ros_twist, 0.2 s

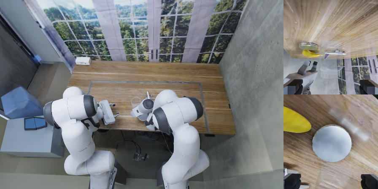R 432 -4 82, 29 17 -94, -51 86 0, 78. L 418 201 114, 44 -86 -26, 89 45 0, 76. Camera -116 -43 1235, 52 3 -86, 4 -100 -2

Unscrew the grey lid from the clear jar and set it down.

right_twist: {linear: {x: 0.001, y: -0.002, z: 0.000}, angular: {x: 0.00, y: 0.00, z: 0.00}}
right_gripper: {position: 0.078}
left_twist: {linear: {x: 0.000, y: 0.000, z: 0.000}, angular: {x: 0.00, y: 0.00, z: 0.00}}
left_gripper: {position: 0.078}
